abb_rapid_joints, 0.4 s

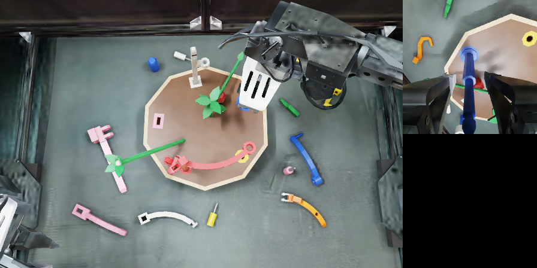R joints -31 16 -4 1 78 172, 220 -89 147, 0 0 -100, -93 38 0, 35. L joints -18 -44 46 -3 59 4, -76 248 212, -20 -46 -87, 93 -37 -1, 24. Camera 2 5 718, 22 1 -98, -1 -100 -1
T_ROB_R: MoveAbsJ [-31.5,15.6,-3.9,1.0,77.7,171.5], vmax, fine, tool0;
T_ROB_R: g_MoveTo 34.9;
T_ROB_L: MoveAbsJ [-17.6,-43.9,45.6,-2.6,58.7,4.0], vmax, fine, tool0;
T_ROB_L: g_MoveTo 23.7;

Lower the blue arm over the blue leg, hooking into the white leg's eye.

T_ROB_R: MoveAbsJ [-31.6,14.3,-11.3,1.2,85.3,171.4], vmax, fine, tool0;
T_ROB_R: g_MoveTo 36.1;
T_ROB_L: g_MoveTo 24.4;
